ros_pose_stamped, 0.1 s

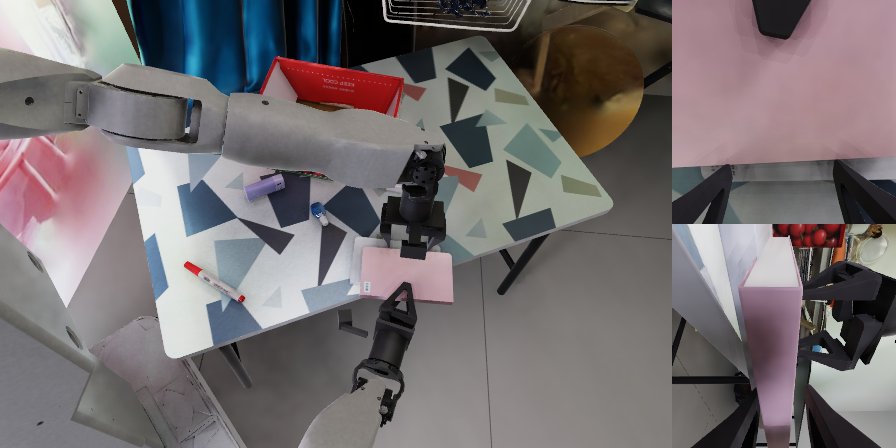R 587 -169 22, 84 54 1, -1 0 100, 32. L 654 -101 37, -14 -15 -98, -70 71 -1, 72. Camera 261 -376 869, 32 41 -86, 79 -61 0
right_pose: {position: {x: 0.5874, y: -0.1687, z: 0.0222}, orientation: {x: 0.335, y: 0.620, z: 0.622, w: 0.341}}
right_gripper: {position: 0.0324}
left_pose: {position: {x: 0.6544, y: -0.1006, z: 0.0366}, orientation: {x: 0.376, y: -0.921, z: 0.043, w: 0.093}}
left_gripper: {position: 0.0716}

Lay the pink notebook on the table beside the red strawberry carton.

right_pose: {position: {x: 0.5853, y: -0.1700, z: 0.0210}, orientation: {x: 0.333, y: 0.624, z: 0.619, w: 0.341}}
right_gripper: {position: 0.0000}
left_pose: {position: {x: 0.6555, y: -0.0972, z: 0.0379}, orientation: {x: 0.380, y: -0.919, z: 0.042, w: 0.096}}
left_gripper: {position: 0.0725}
